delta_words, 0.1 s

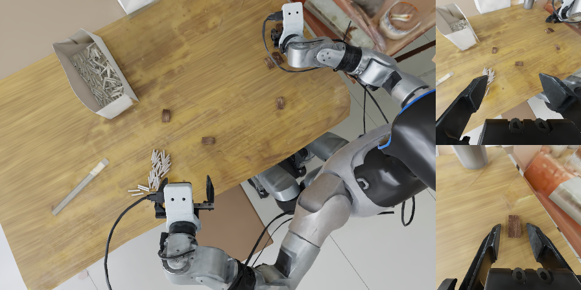R 172 732 442, -10 65 75, 99 0 14, 41. L -71 597 14, -1 60 80, 100 -2 3, 82. Camera 742, -1 99 15, 100 1 0

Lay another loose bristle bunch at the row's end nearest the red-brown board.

R right 1 down 6 near 1 tipaway 0 close 6 L right 0
